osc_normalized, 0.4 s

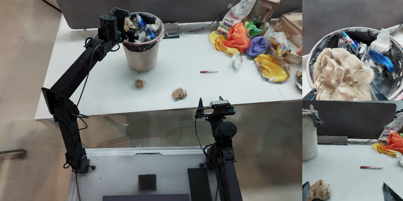R 249 -296 174, 100 5 0, 5 -100 0, 88. L 550 83 322, 87 -31 -38, -34 -94 -1, 54. Camera -139 -16 867, 49 -1 -87, -2 -100 0

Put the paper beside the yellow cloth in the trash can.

[0.000, 0.000, 0.000, 0.000, 0.000, 0.000, -1.00, 0.442, -0.025, -0.237, 0.014, 0.040, 0.016, -0.07]
